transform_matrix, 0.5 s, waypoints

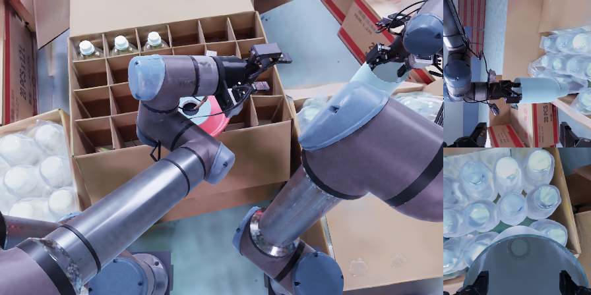R 554 -500 542, 0 3 -100, 13 99 3, 85. L 432 -143 725, 30 -87 -39, -12 37 -92, 88. Camera 36 -1 1291, 36 -2 -93, -3 -100 1
right matrix: -0.991 0.131 0.004 0.554 0.131 0.991 0.031 -0.500 0.000 0.031 -1.000 0.542; gripper: 0.085
left matrix: -0.947 -0.125 0.295 0.432 -0.321 0.365 -0.874 -0.143 0.001 -0.922 -0.386 0.725; gripper: 0.088

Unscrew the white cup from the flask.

right matrix: -0.991 0.121 0.063 0.535 0.136 0.880 0.456 -0.474 0.000 0.460 -0.888 0.635; gripper: 0.088
left matrix: -0.949 -0.150 0.276 0.439 -0.313 0.380 -0.870 -0.147 0.025 -0.913 -0.408 0.733
